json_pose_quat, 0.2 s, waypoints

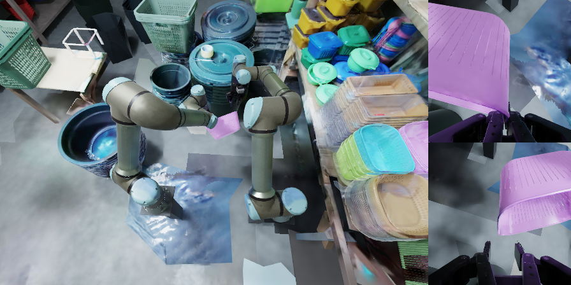R 677 -83 664, -26 -1 -97, -29 96 7, 39. L 517 98 608, -10 -17 -98, -70 71 -6, 3. Camera -162 32 1639, 47 1 -88, 6 -100 2
{"right": {"position": [0.677, -0.083, 0.664], "rotation": [0.128, 0.149, -0.980, -0.016], "gripper": 0.039}, "left": {"position": [0.517, 0.098, 0.608], "rotation": [0.076, 0.373, -0.923, 0.061], "gripper": 0.003}}

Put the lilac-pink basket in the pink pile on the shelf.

{"right": {"position": [0.676, -0.083, 0.663], "gripper": 0.040}, "left": {"position": [0.518, 0.098, 0.611], "rotation": [0.074, 0.373, -0.923, 0.063], "gripper": 0.000}}
